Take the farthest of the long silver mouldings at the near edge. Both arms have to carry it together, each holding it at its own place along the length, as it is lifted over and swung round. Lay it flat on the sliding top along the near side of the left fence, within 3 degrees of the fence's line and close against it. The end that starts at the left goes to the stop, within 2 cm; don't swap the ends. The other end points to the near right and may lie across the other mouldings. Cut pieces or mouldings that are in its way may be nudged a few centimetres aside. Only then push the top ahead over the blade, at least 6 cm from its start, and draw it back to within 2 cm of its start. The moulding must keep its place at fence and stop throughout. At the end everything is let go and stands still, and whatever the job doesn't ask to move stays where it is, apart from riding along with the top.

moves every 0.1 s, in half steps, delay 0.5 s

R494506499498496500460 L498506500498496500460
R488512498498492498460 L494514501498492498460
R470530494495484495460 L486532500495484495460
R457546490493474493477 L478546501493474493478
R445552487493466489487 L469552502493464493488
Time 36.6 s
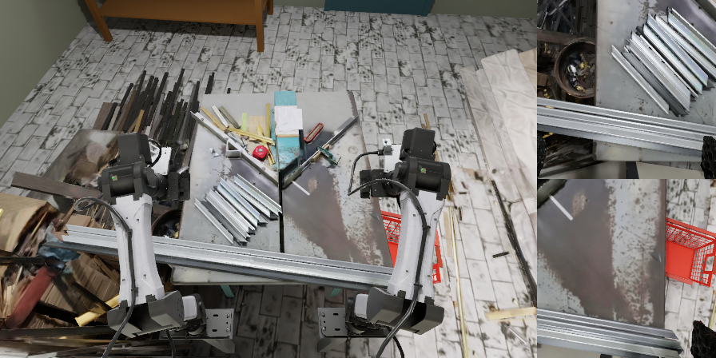C556 R569673359503589546600497499094 L431673356503587549600496500094

R443548485498462488500 L463552503493458493500
R457528488504470488500 L467538504497464496500
R459530491504468488500 L465540504497462496500
R457536492502466486500 L465546504497460496500
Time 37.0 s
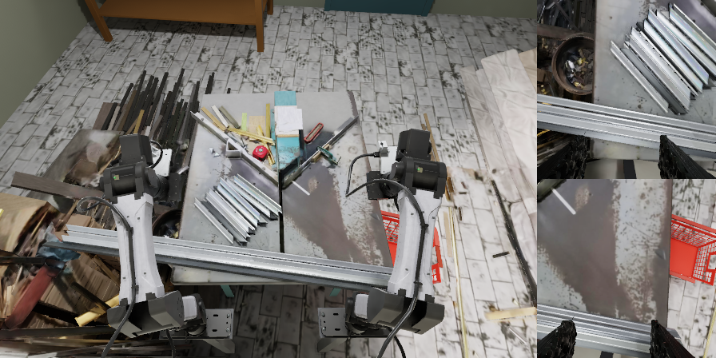C556 R565679359500591541600498505035 L431678355504589545600494505034

R461534491502470488500 L467542502497466496500
R459538491500470488500 L465546504495464495500
R457540490502468488500 L463548505495460495500
R461532491502470488500 L467546504493464495500
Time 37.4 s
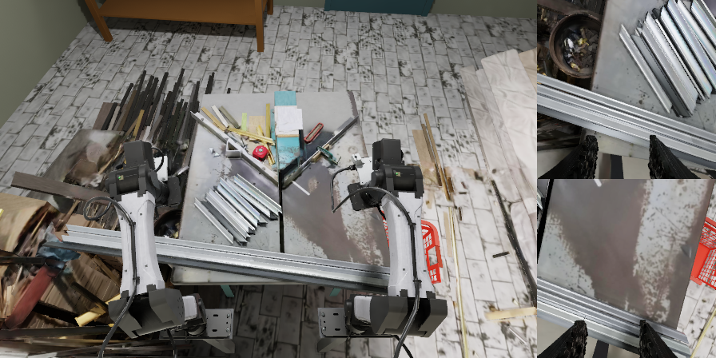C556 R556687357496593536597495522033 L427686356500591541597490521033

R459536491501468490500 L465554504491462495500
R457538492502468488500 L463556503491460495500
R463538491499472490500 L467550502491466495500
R459542491497470490500 L466554502491464495500
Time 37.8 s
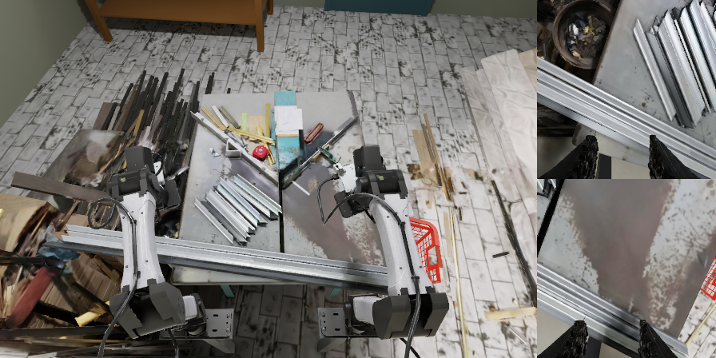C556 R547696356494595531592493539033 L424693356497593538592488537033

R456550494495468489500 L464556501491460495500
R460550495495470489500 L468552498491464495500
R457556492493468489500 L466556498489464495500
R454556494494466487500 L466558498489462495500
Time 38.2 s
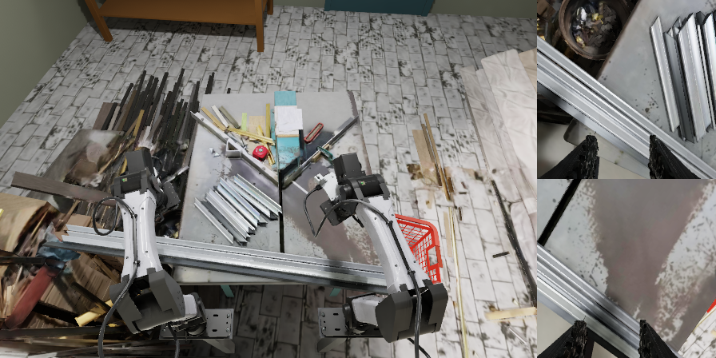C556 R539703354493596527583490554033 L421702357495595531584487553033

R461548493495470489500 L468552496491466495500
R459554493493468489500 L468556496489464495500
R457558492493466489500 L466558496489460495500
R461550493493470489500 L470552494489466495500
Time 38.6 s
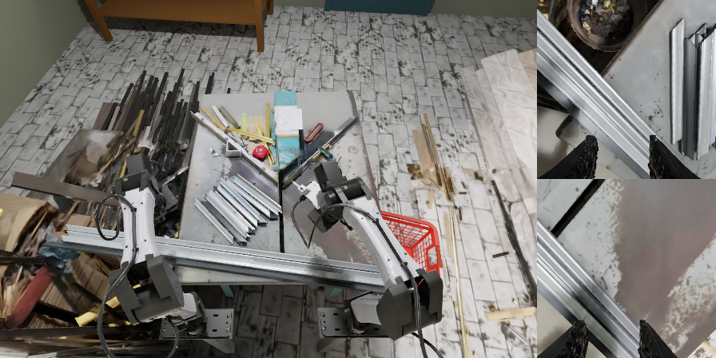C556 R531710353493597524574490566033 L417709358494596527574486566033

R459556489492468487500 L469558492487464494500
R457558488492466487500 L467562492487460494500
R463552489493470489500 L471554490487466494500
R461558487491468489500 L471560488485464494500
